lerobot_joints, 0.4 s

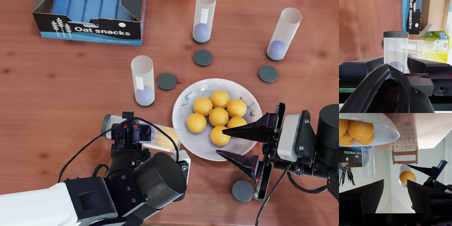R joints 14 82 23 28 -53 -25, 255 -86 115, 27 92 -29, -96 29 3, 37. L joints -65 86 45 -12 -52 47, 269 75 118, 86 4 -51, 51 -5 86, 41. Camera -3 6 741, 44 1 -90, 4 -100 1
{"right_j1.pos": 14.1, "right_j2.pos": 81.6, "right_j3.pos": 23.3, "right_j4.pos": 27.9, "right_j5.pos": -53.3, "right_j6.pos": -24.6, "right_grip.pos": 42, "left_j1.pos": -64.8, "left_j2.pos": 86.2, "left_j3.pos": 45.2, "left_j4.pos": -12.5, "left_j5.pos": -51.8, "left_j6.pos": 47.2, "left_grip.pos": 47}

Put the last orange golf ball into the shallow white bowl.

{"right_j1.pos": 22.9, "right_j2.pos": 92.6, "right_j3.pos": 20.1, "right_j4.pos": 58.1, "right_j5.pos": -51.2, "right_j6.pos": -12.6, "right_grip.pos": 41, "left_j1.pos": -64.8, "left_j2.pos": 86.2, "left_j3.pos": 45.2, "left_j4.pos": -12.5, "left_j5.pos": -51.8, "left_j6.pos": 47.2, "left_grip.pos": 0}
